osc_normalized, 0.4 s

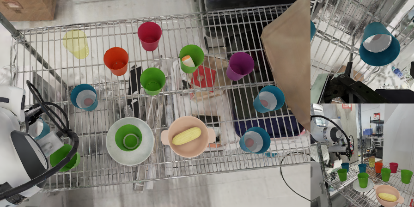R 698 327 119, 26 17 -95, -54 84 0, 89. Camera 531 -2 855, 25 -2 -97, -8 -100 0

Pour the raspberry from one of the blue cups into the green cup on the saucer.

[-0.007, 0.010, -0.261, 0.000, 0.000, 0.000, -1.00]
